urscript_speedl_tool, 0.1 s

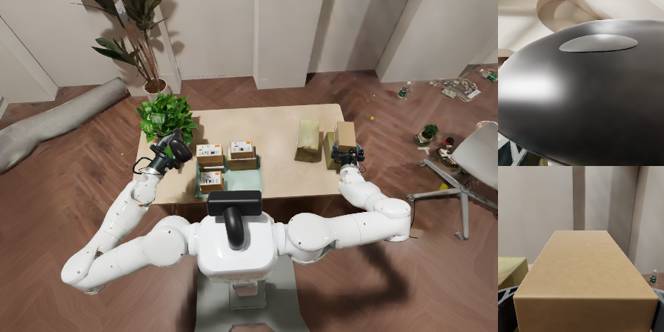R 448 1083 727, 11 17 98, 99 1 -12, 81. L -314 911 640, 46 -7 89, 54 81 -22, 50. Camera 1256, -1 87 49, 100 2 0

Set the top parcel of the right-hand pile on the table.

speedl(in_tool([0.000, 0.000, 0.000, 0.00, 0.00, 0.00]), a=5) # right
rq_move(126) # right
speedl(in_tool([0.000, 0.000, 0.000, 0.00, 0.00, 0.00]), a=5) # left
rq_move(241) # left
